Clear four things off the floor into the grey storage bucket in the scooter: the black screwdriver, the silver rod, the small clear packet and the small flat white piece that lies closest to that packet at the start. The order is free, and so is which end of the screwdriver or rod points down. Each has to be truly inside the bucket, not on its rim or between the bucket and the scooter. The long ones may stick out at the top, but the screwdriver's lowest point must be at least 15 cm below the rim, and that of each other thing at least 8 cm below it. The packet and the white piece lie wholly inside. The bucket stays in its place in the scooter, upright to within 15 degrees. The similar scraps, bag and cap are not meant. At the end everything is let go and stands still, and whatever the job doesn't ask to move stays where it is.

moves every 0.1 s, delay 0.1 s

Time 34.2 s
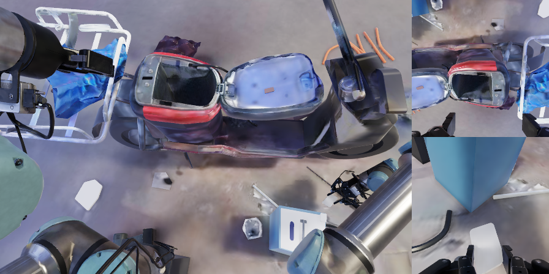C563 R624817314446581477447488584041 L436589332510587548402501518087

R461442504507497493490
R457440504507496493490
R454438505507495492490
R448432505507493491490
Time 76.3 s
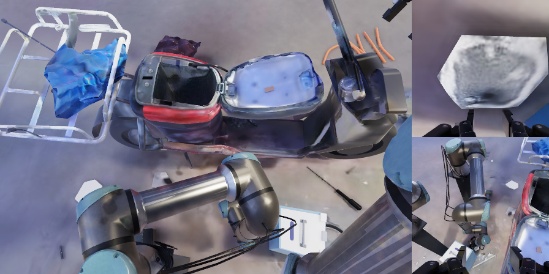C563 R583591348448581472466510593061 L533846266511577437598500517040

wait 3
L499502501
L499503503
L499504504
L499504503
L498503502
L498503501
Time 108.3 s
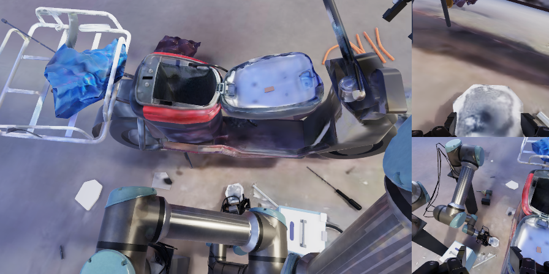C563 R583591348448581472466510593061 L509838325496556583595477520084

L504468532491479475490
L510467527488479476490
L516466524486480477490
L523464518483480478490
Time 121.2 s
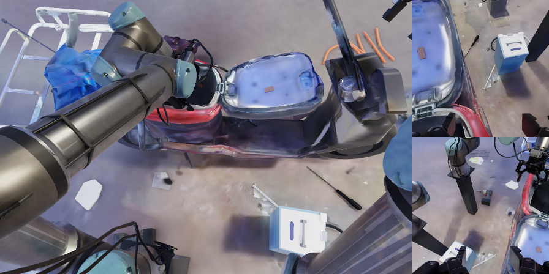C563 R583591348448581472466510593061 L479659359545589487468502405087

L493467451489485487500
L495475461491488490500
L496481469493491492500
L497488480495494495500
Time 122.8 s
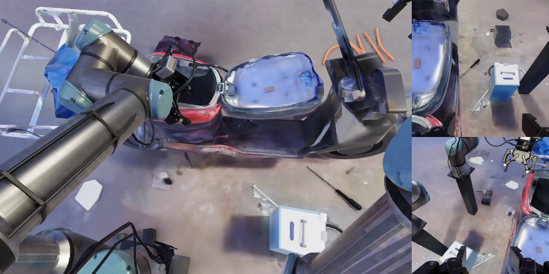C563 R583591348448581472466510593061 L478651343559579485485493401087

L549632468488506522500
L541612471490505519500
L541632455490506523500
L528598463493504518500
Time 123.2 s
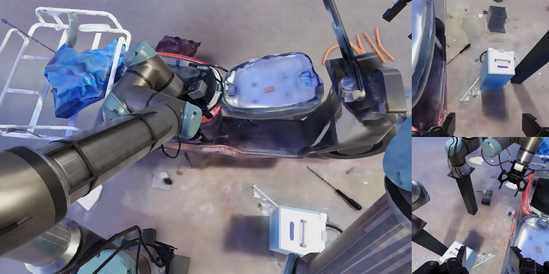C563 R583591348448581472466510593061 L489676338546585475483481403087

L527620446494505523500
L518591457496504518500
L514613439496506523500
L504628423498507528500
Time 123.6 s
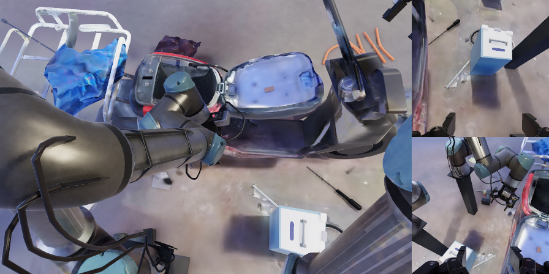C563 R583591348448581472466510593061 L496702328531590468483473405087

L500605435499506523500
L487611425502507526500
L474607423505507527500
L475582439505506522500
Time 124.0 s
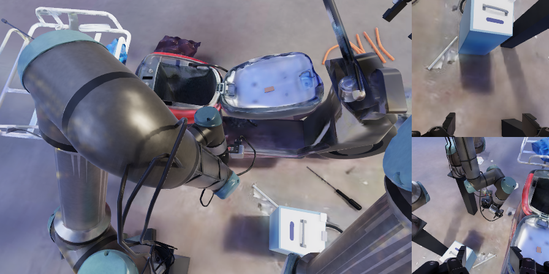C563 R583591348448581472466510593061 L497730311510593466485467407087

L466578439507506522500
L461567446508506520500
L460558453508506518500
L465545464507505514500
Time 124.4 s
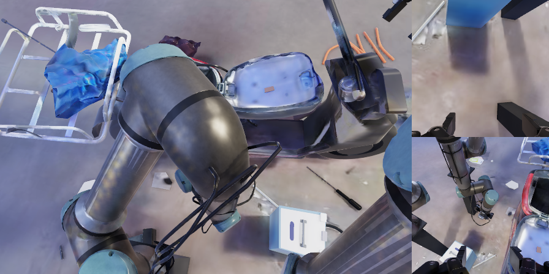C563 R583591348448581472466510593061 L490749296491595470486469406087

L475529476505504510500
L484517486504503506500
L492509493502502503500
L496504497
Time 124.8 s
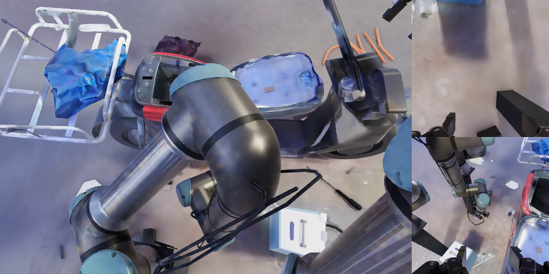C563 R583591348448581472466510593061 L484758289481595474486472405087

L498502499
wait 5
L504503501
L513510505500501498500
L528522512499503496500
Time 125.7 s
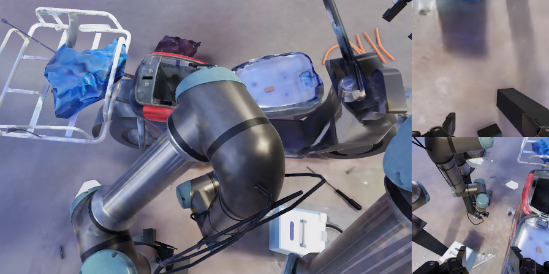C563 R583591348448581472466510593061 L483759288480595475485472405087

L545537520499506493500
L562553528498509490500
L576568536498511488500
L587581542498514485500
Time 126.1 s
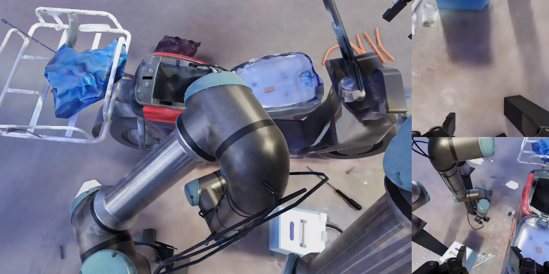C563 R583591348448581472466510593061 L492767293483595476479472406087

L569566534499511488500
L572574538499512487500
L574581540499514485500
L580593545500516483500
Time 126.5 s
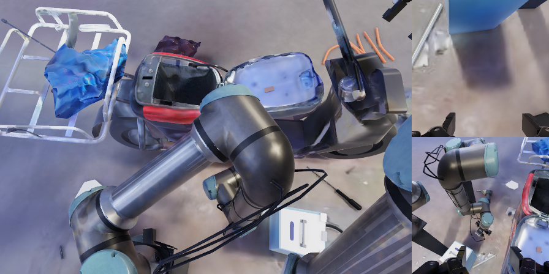C563 R583591348448581472466510593061 L510784302491597476467475409087

L563575537500513486500
L563580538501514485500
L559583538502515485500
L559589540502516484500
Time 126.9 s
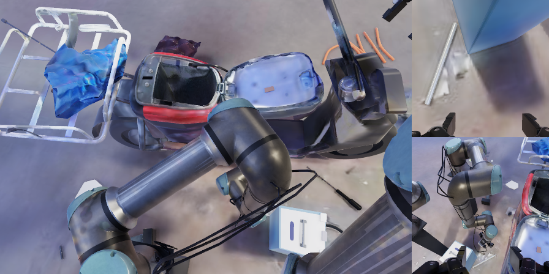C563 R583591348448581472466510593061 L527804313501597477453480414087

L556592539503517483500
L550588537503517483500
L541580532504516485500
L533569527504514487500
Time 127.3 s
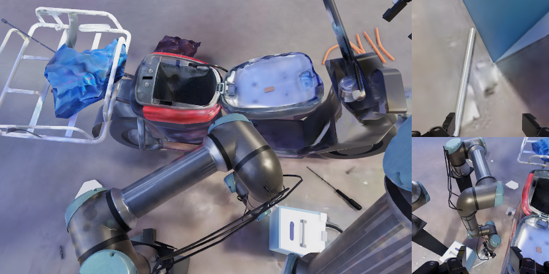C563 R583591348448581472466510593061 L540825322511597479439490421087

L524555521503511489500
L516540515502508492500
L510525510501505495500
L505514506501503497500
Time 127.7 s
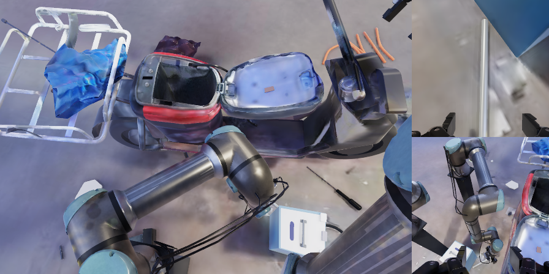C563 R583591348448581472466510593061 L547840328518596480431498427087

L503507503
L501503502
hold
hold
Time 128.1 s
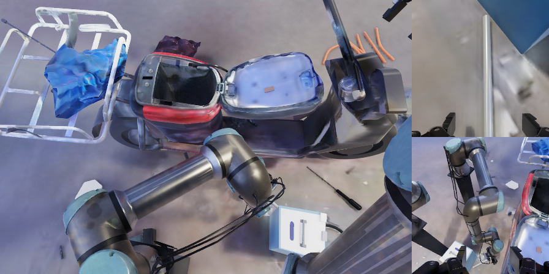C563 R583591348448581472466510593061 L548842329519596481430500429087

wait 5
L502505497
L504513492
L506518489
L505516489
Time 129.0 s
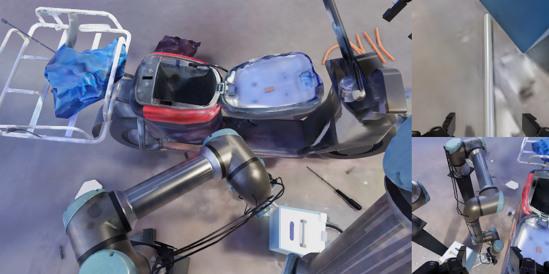C563 R583591348448581472466510593061 L548843329520596481430500429087

L504512492
L502507495
L501504497
L501502498
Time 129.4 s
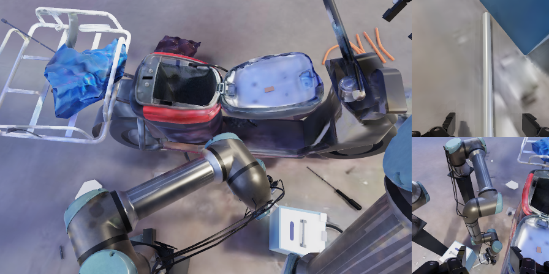C563 R583591348448581472466510593061 L549847327520596481430500429087

hold
hold
L500500499500499500460
L500500500500499500460
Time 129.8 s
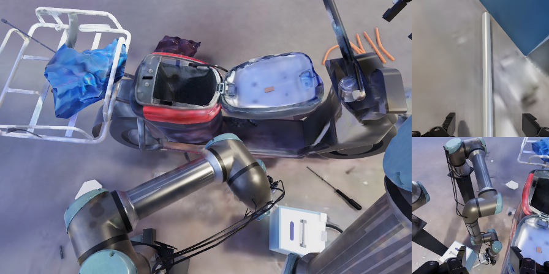C563 R583591348448581472466510593061 L549847326520596481430500429087

L500499500500499500460
hold
L499500500500500500460
L499500500500500500460
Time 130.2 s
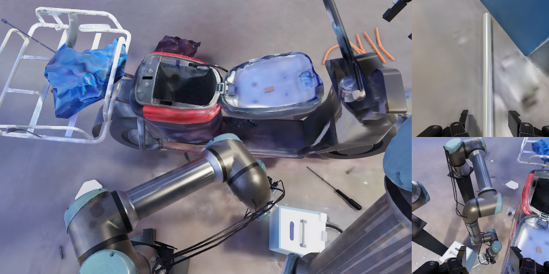C563 R583591348448581472466510593061 L549847326520596481430500428052

L500500500500500500460
L500499500500500500460
L500499501500500500467
L501499501500500500482
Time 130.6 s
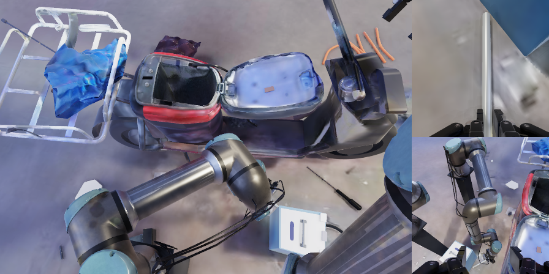C563 R583591348448581472466510593061 L549847326520596481430500428015

L501499501500500500487
L501499501500500500487
L501500501500500500487
hold
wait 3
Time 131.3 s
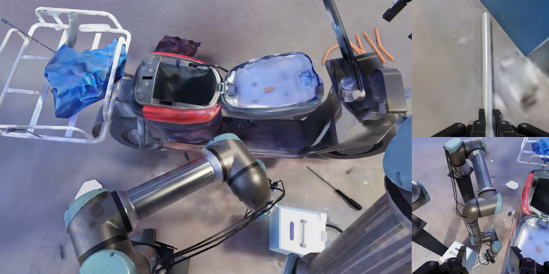C563 R583591348448581472466510593061 L549847326520596481430500428013

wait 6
L499499499
L500497499
L500497500500498500490
L501497500500495500490
L502496501500490500490
L503497501500486500490
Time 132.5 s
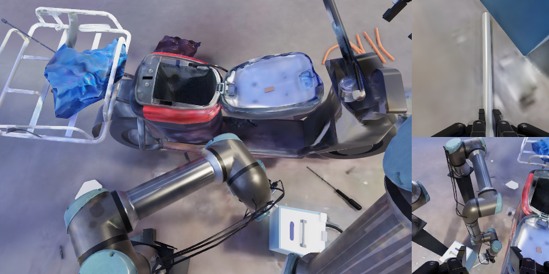C563 R583591348448581472466510593061 L548847326520596481432499427013

L503497501500481500490
L503497501500477499490
L502498501500474499490
L501499500500472500490
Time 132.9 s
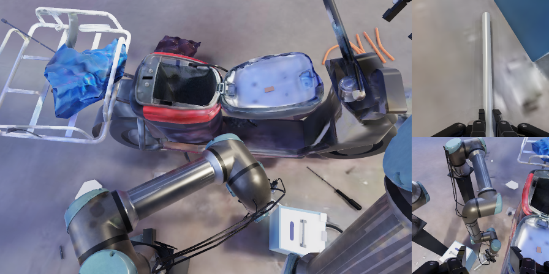C563 R583591348448581472466510593061 L549846327522596484443500418013

L501500500500472500490
L501500500500472500490
L501500500500474500490
L501500500500475500490
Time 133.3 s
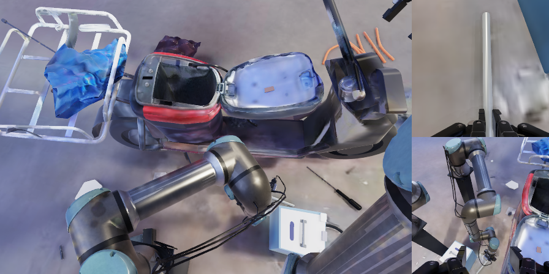C563 R583591348448581472466510593061 L549846327525596490463500407013

L501500500500479500490
L501499500500483500490
L500499499500488500490
L500499499500493500490
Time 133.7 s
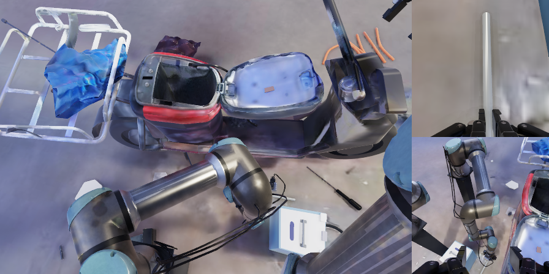C563 R583591348448581472466510593061 L549846327527596495481500402013

L500500499500496500490
hold
hold
L501500500500499500525
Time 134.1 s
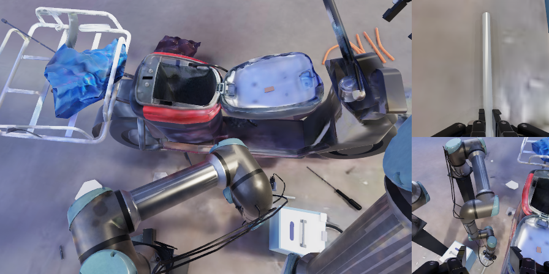C563 R583591348448581472466510593061 L549846327527596496485500401013

L501500500500500500525
L501499500500500500525
L500500500500500500525
L500500500500500500514
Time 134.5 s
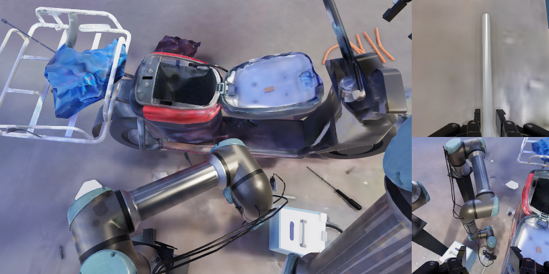C563 R583591348448581472466510593061 L549846327527596496486500401031

hold
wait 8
L500496500499501492500
L499492501497501484500
L498491501496501477500
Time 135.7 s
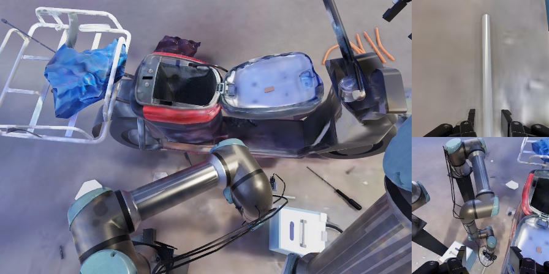C563 R583591348448581472466510593061 L550846327529596496486500401038

L497491500495501472500
L498491501495500469500
L498491500494500468500
L497492500494500467500
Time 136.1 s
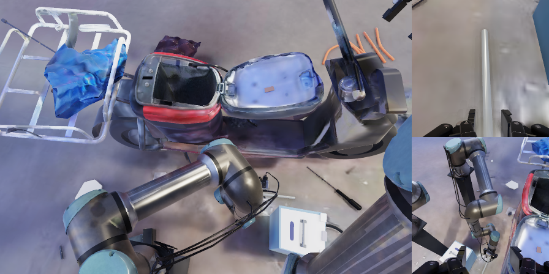C563 R583591348448581472466510593061 L549844327548587493485500401038

L497492500494500467500
L496493500494500467500
L496493500494500467500
L496494500496500475500
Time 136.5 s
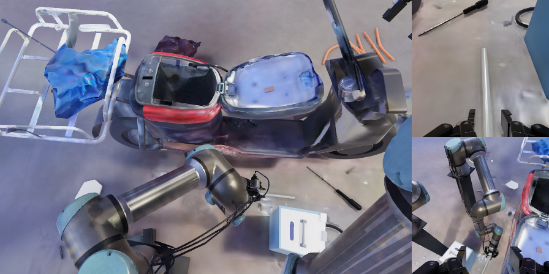C563 R583591348448581472466510593061 L549843327570570489486500401038

L497496499497500483500
L497497499499500490500
L498498499499500495500
hold
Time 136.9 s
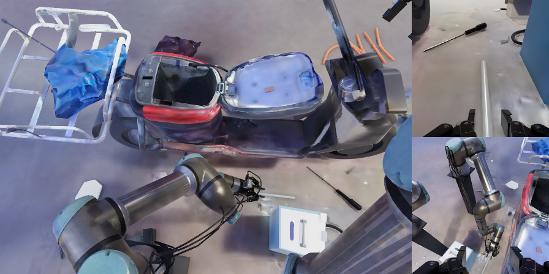C563 R583591348448581472466510593061 L548842327581557488485500401038

hold
hold
hold
hold
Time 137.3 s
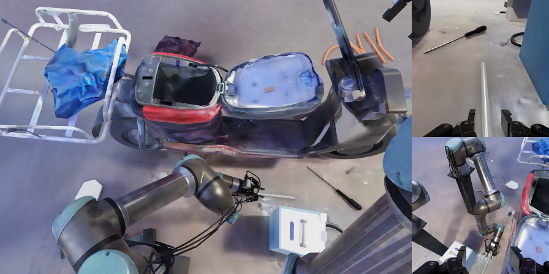C563 R583591348448581472466510593061 L548841327582556488485500401038

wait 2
L502505500
L504514500500499500500
L505518500501498500500
L504517499
L503512499
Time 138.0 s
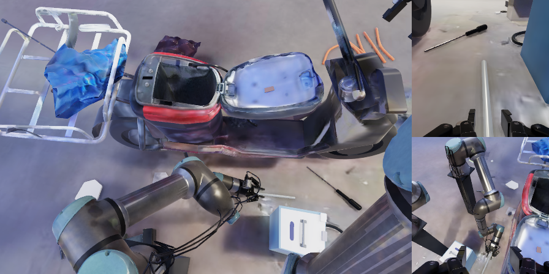C563 R583591348448581472466510593061 L549843327582556489486500401038

L502507499
L501504499
L501502499
hold
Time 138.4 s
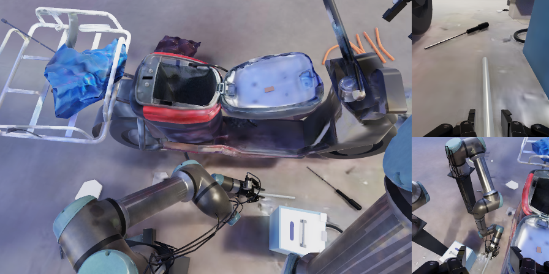C563 R583591348448581472466510593061 L549846327582556490487500401038

hold
L500500499499500500462
L500500499499500500462
L500500500500500500462
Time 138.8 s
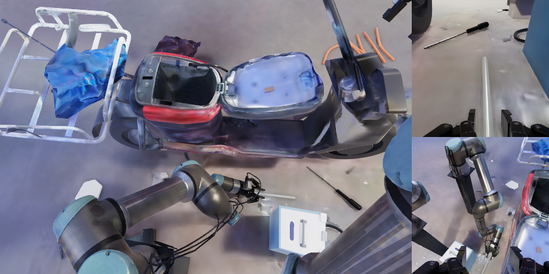C563 R583591348448581472466510593061 L549846327582556490487500401038

hold
L500500500500500500478
L500500500500500500487
L500500500500500500487
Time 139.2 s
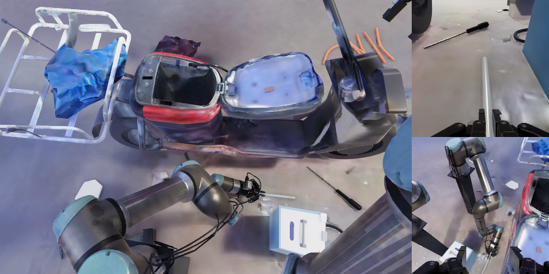C563 R583591348448581472466510593061 L549846327582556489487500401013

L500500500500500500487
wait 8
L500494500
L500488500
L501475496499501501490
L504463493498502501490
L508448490497502504490
L512435489496503506490
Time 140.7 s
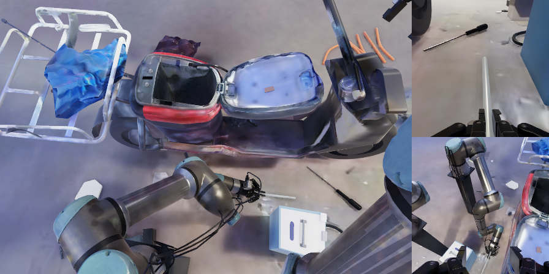C563 R583591348448581472466510593061 L549842326582556488487499401013

L517422491497502509490
L520413494498502511490
L516430496499501509490
L516426498501501511490
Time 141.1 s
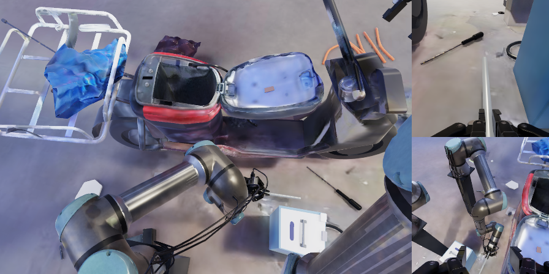C563 R583591348448581472466510593061 L553825324578561485485495401013

L515423499502502512490
L514414501503502513490
L510431501503502511490
L508426501504502511490
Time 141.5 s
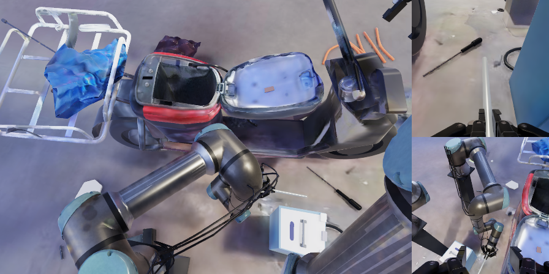C563 R583591348448581472466510593061 L557807323571569485485494401013

L504422501504502512490
L501414501505502514490
L500430501504502511490
L494426501505502512490
